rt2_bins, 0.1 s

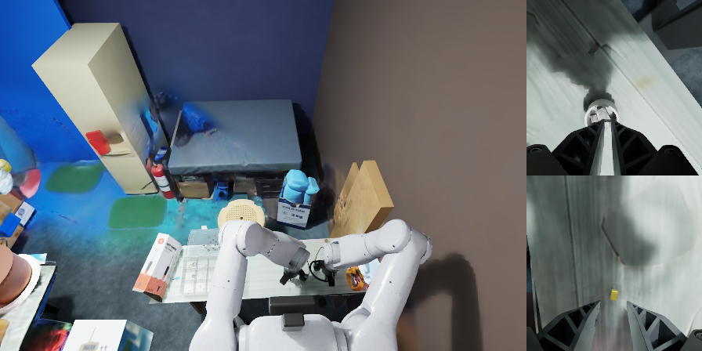R 305 -227 31, 0 0 -100, 100 -5 0, 21. L 306 -55 40, 0 0 -100, -77 64 0, 5. Camera -84 77 1257, 63 -2 -78, -4 -100 0

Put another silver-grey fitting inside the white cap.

0 128 128 123 128 128 124 188 128 128 125 128 128 128 255
